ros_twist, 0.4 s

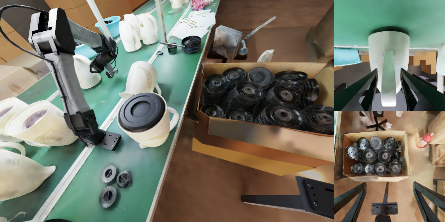R 275 -448 322, 48 0 -88, -1 -100 -1, 98. L 382 674 101, -17 90 -41, -98 -19 -1, 49. Camera -87 -17 441, 53 30 -79, 28 -94 -17

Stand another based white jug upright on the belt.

right_twist: {linear: {x: 0.000, y: 0.000, z: 0.000}, angular: {x: 0.00, y: 0.00, z: 0.00}}
right_gripper: {position: 0.098}
left_twist: {linear: {x: 0.028, y: -0.112, z: 0.058}, angular: {x: -0.06, y: -0.16, z: 0.00}}
left_gripper: {position: 0.050}
